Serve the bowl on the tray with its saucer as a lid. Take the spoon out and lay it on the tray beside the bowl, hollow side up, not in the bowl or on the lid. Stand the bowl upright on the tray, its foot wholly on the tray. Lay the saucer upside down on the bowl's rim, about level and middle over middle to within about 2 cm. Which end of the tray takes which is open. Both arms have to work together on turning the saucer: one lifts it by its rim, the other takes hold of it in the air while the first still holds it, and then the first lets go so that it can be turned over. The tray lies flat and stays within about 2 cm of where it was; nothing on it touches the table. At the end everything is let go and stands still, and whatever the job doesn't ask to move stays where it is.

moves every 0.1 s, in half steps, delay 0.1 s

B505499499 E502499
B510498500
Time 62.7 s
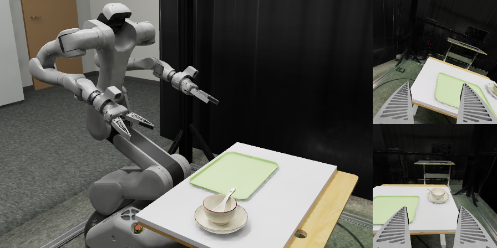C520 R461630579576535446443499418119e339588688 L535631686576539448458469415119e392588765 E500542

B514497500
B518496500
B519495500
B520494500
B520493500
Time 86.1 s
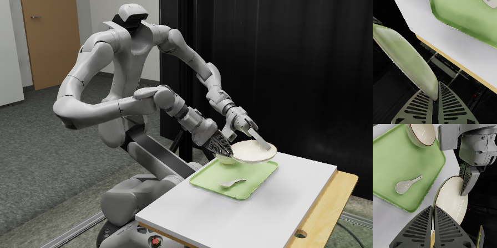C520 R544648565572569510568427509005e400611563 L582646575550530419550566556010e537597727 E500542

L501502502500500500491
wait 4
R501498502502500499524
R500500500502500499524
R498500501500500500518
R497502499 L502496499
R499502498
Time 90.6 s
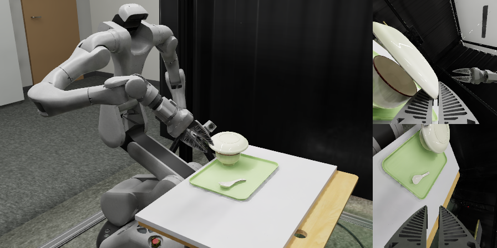C520 R522636555572568510568427509027e381600563 L531660624525480405431427497010e496613751 E500542

L496500501
L496500501
L496500501
L496500501
hold
hold
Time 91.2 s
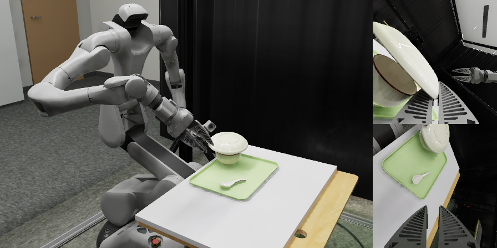C520 R522636555572568510568427509027e381600563 L530660625525480405432427497010e496613751 E500542

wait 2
L495518496497500499491
L490536492494500502491
L497544492
L502542492
L504532495
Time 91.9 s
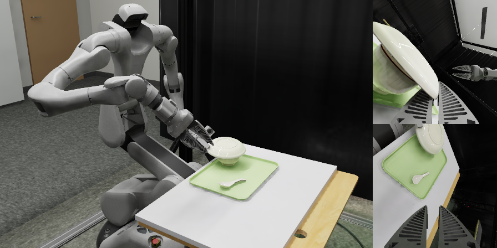C520 R522636555572568510568427509027e381600563 L528666624525478406432426499010e494618746 E500542

L505520497
L503510498
L502504499
hold
hold
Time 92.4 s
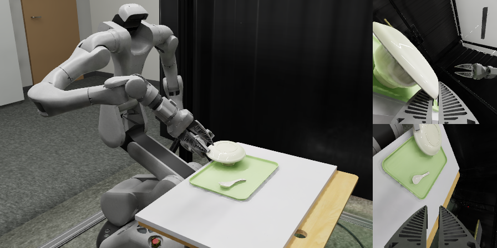C520 R522636555572568510568427509027e381600563 L528670623525478406432426499010e494620742 E500542

L502502499498500501514
L502502499498500501508
L502502499501500502506
hold
hold
hold
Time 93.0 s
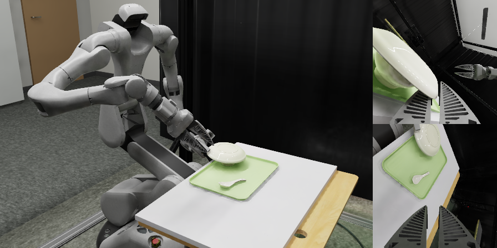C520 R522636555572568510568427509027e381600563 L528670623525478406433426499017e494620742 E500542

L497506502496504512512
L493512505493506522512
L493518505492508530507
L492520503491508533500
L489518508497506524500
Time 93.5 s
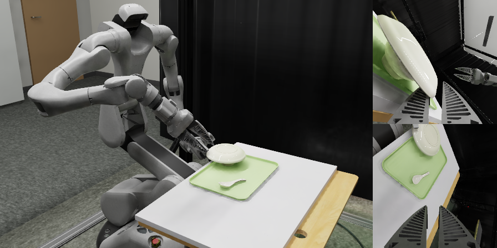C520 R522636555572568510568427509027e381600563 L527672624525477406446416506028e494620742 E500542

L489516515500504514500
L489516530507500503500
L487518541513498494500
L480518555524496486500
L472516565532496483500
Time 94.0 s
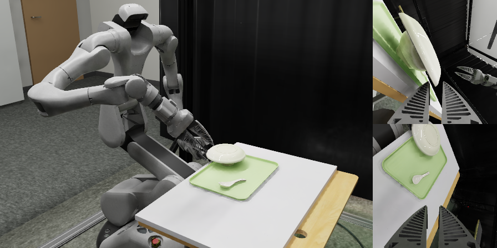C520 R522636555572568510568427509027e381600563 L524676630525484405451413502028e494616747 E500542

L469494571538498474500
L469476571546500465500e505394599
L485440559546502454532e529376587
L490418548541506447532
L497424534532506456518
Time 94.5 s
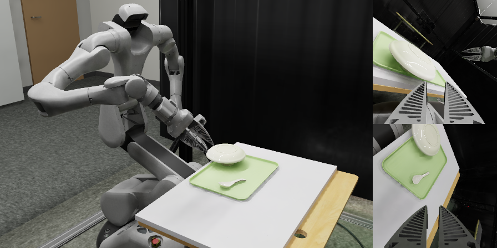C520 R522636555572568510568427509027e381600563 L520670644526511404426438473049e496596766 E500542

L495442525523506467500
L492470513511504485500
L492488506e501482504
L497494499e490496507
L493500500
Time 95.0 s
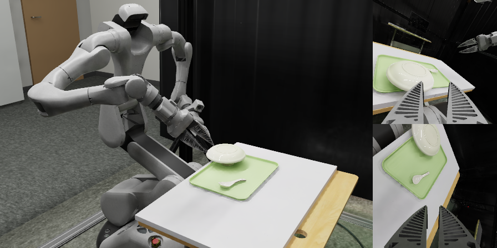C520 R522636555572568510568427509027e381600563 L520661648526519405415457468059e505580770 E500542

L494498499
L498496497
hold
hold
hold
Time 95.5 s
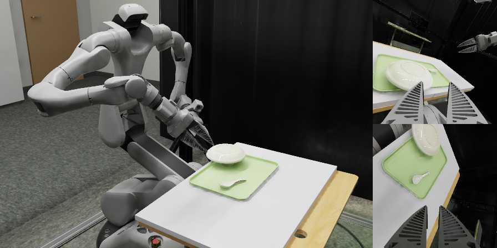C520 R522636555572568510568427509027e381600563 L519661648526519405415457468059e504580770 E500542

hold
hold
hold
hold
hold
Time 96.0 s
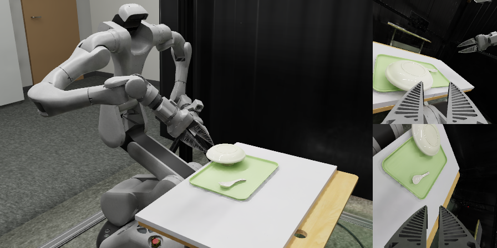C520 R522636555572568510568427509027e381600563 L519661648526519405415457468059e504580770 E500542

hold
hold
hold
hold
hold
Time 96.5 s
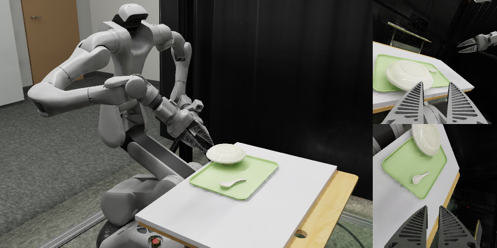C520 R522636555572568510568427509027e381600563 L519661648526519405415457468059e504580770 E500542

done
